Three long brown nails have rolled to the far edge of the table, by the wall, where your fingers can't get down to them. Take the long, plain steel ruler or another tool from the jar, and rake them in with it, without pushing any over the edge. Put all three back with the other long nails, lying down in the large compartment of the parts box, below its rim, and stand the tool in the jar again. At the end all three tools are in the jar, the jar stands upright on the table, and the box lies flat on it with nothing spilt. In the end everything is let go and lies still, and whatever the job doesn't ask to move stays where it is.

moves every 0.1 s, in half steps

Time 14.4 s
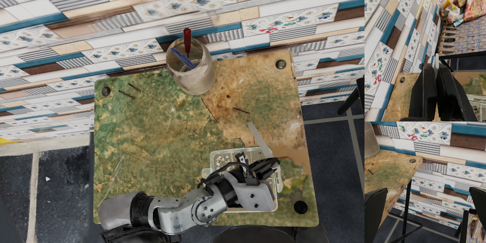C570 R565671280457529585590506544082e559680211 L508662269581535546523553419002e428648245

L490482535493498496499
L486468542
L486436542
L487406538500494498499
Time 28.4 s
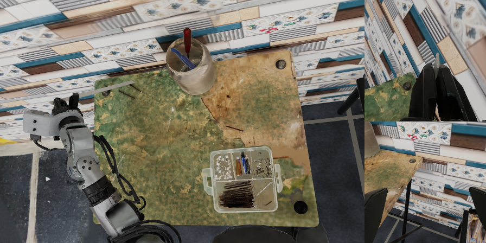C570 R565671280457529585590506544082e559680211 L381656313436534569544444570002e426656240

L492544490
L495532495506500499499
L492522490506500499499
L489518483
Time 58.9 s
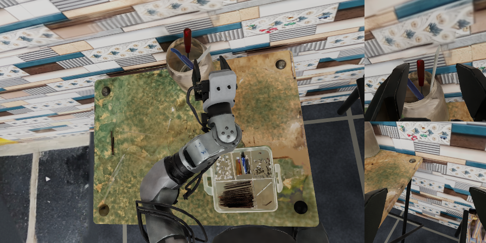C570 R565671280457529585590506544082e559680211 L478653324484506599595530513050e446658256

L500506416495498497500
L503502441e499528487
L493512447497500495478e494534480
L473522445495498495478
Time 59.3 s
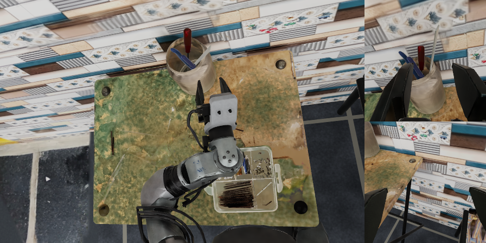C570 R565671280457529585590506544082e559680211 L477655313484509598595528513036e444663253

L464526432495498495487
L482516453
L472524469497500495500e479526465
L455536480494498492500e468528450
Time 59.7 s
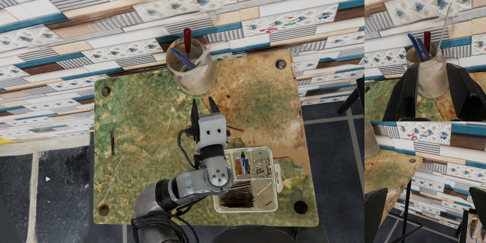C570 R565671280457529585590506544082e559680211 L471661305484514598596525512029e438667246

L437546480493498494500
L458522488
L458522497499500494500
L452530504498500491500
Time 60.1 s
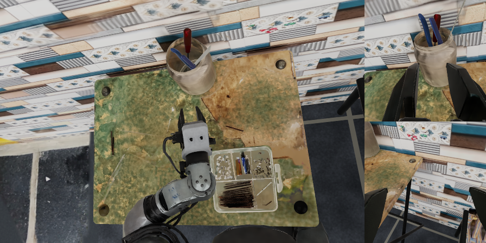C570 R565671280457529585590506543082e559680211 L462667302484518597597523512029e432669237

L433544506494496492500
L454526506497496493500
L451524509499496496500
L444532510497498495500
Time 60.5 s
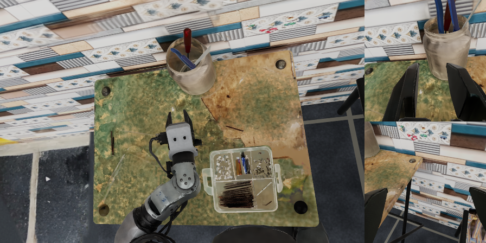C570 R565671280457529585590506543082e559680211 L453674303483523596597520512029e427668229

L426544512493496494500
L446526511497496495500e494504472
L444524510497496495500e497506477
L439532509495496497500
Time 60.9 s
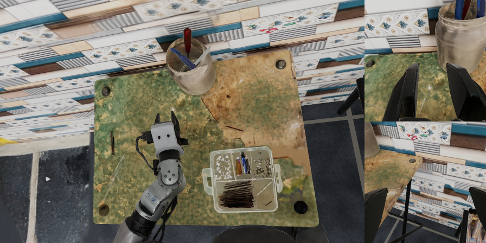C570 R565671280457529585590506543082e559680211 L444680305483527595598516513029e425668223

L420542509492494498500
L443526506496494499500
L442526503494494499500
L436532500491494496500
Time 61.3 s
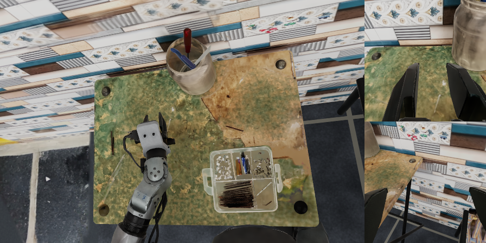C570 R565671280457529585590506543082e559680211 L434685306482531593598515514029e424667221

L420542501489492495500
L441532499493494496500
L440532493492494498500
L433534487488494497500
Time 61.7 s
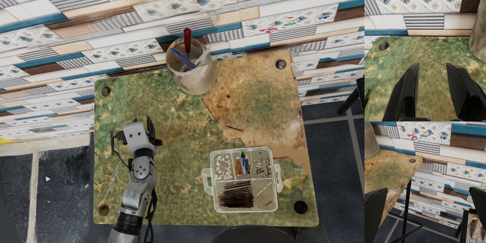C570 R565671280457529585590506543082e559680211 L424691306480537591598513517029e423666219

L418538484486492497500
L439526488490492498500
L441528479488492497500
L437530471486490497500
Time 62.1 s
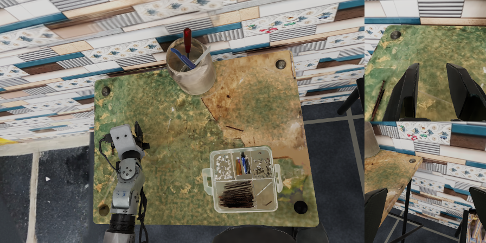C570 R565671280457529585590506543082e559680211 L413696303477543587597512519029e423665219

L422536462483488494500e497496487
L445526473489492495500e500502492
L445528463486490497500
L445530455484490498500
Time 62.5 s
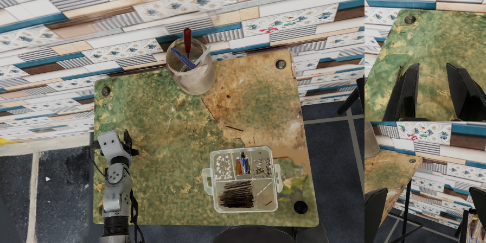C570 R565671280457529585590506543082e559680211 L404701298475550583597510524029e422664217

L440532448480488498500
L450524458484490496500
L462528469486490497500
L468532477486490497500
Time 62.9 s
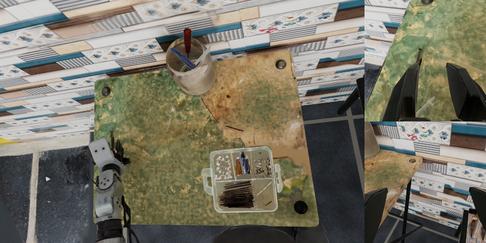C570 R565671280457529585590506543082e559680211 L397704293471556577595510528029e422663216

L474532480486492497500
L480534479486494497500
L482530480488494497500
L484526482490496500500
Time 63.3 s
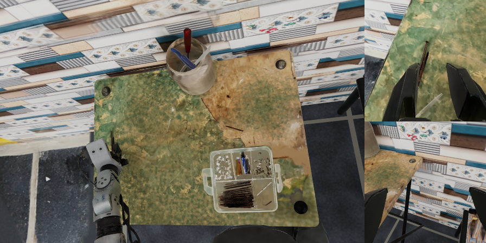C570 R565671280457529585590506543082e559680211 L394708292470561574595509531029e422663218

L485522482490496500500
L487520485490496500500
L487520485490496500500
L487522485492498500500
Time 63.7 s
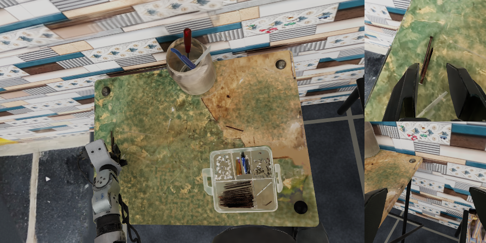C570 R565671280457529585590506543082e559680211 L393710291470563571594509532029e422663219

L489518485492498500500
L492512488494498501500
L494508490
L494508488
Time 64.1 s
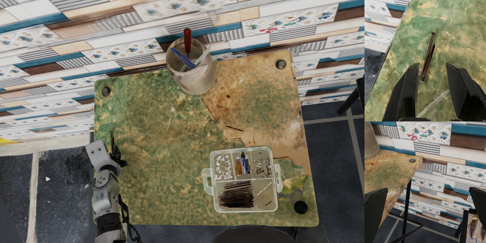C570 R565671280457529585590506543082e559680211 L392711290470564570594509532029e422664219

L494506490
L494506490
L494506490
L495504493
L497502497
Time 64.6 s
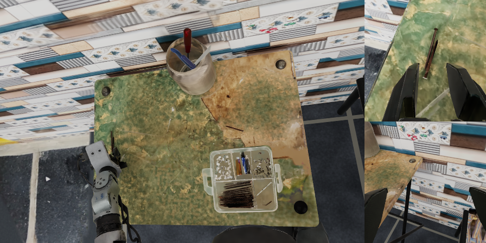C570 R565671280457529585590506543082e559680211 L392712289469566569594509533029e422664219

hold
hold
hold
hold
L495516515
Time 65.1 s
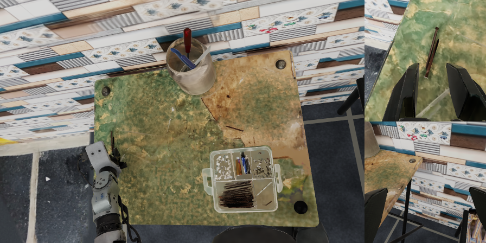C570 R565671280457529585590506543082e559680211 L391712289469566569594510533029e423664220

L490536526
L484544525
L482542515
L485534505
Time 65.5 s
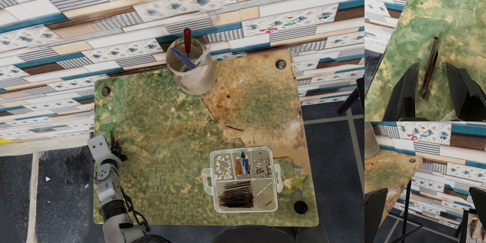C570 R565671280457529585590506543082e559680211 L389717295469564570594509533029e426667228

L492530500
L497522495
L501514496
L505512497498502500472
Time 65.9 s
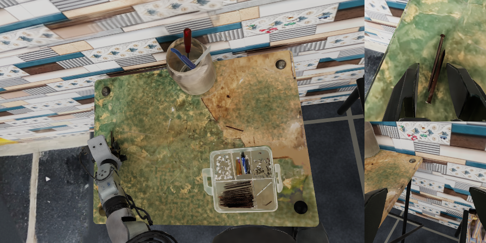C570 R565671280457529585590506543082e559680211 L388719295468564570594510533022e427667232

L508512500498502500472
L508510500498500500485
L508510500496500499495
L511510498497502497495
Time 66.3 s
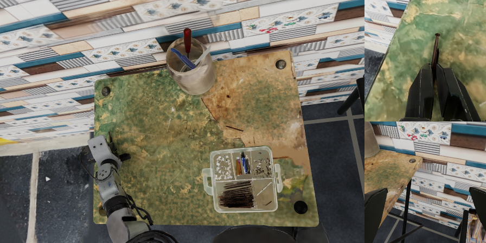C570 R565671280457529585590506543082e559680211 L388719295468564570594511533006e427667231

L509510498497502497495
L509484498497512497495
L507460495496522499495
L522428495497534503495
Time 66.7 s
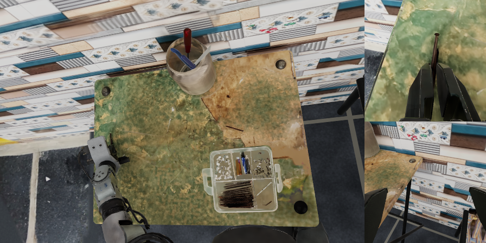C570 R565671280457529585590506543082e559680211 L388717293474567569596512525006e425665229

L530396503503542507495
L544398504503546505495
L552408507503548503495
L534436512506530501495
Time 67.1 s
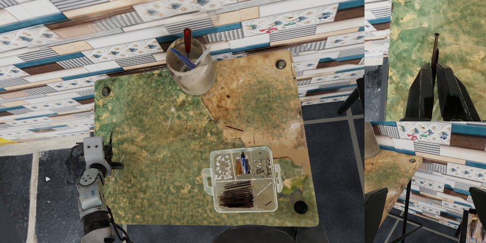C570 R565671280457529585590506543082e559680211 L395704290491569572599515498006e420656221

L515458514508514500495
L503478513508502500495
L496480509508500502495
L494480509506500501495
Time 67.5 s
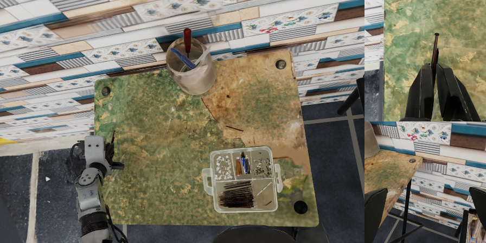C570 R565671280457529585590506543082e559680211 L397702291494569573599514494006e419655220

L492480508506500501495
L492484506
L495490505
L497494503
